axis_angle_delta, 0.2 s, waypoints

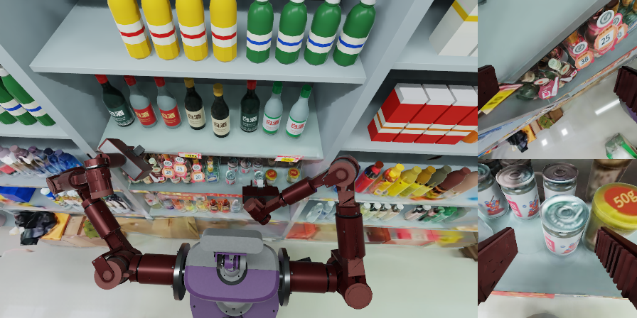R 437 -98 91, 80 4 -59, 5 -100 0, 62. L 378 373 381, 57 0 -82, -52 -77 -37, 92. Camera -116 -22 1194, 53 2 -85, 5 -100 1

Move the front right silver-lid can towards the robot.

right position: 0.5 0.0 -0.8; rotation: -0.92 -0.17 -0.35 0.1; gripper: 6.1
left position: 0.1 0.1 0.1; rotation: 0.83 0.48 0.30 0.1
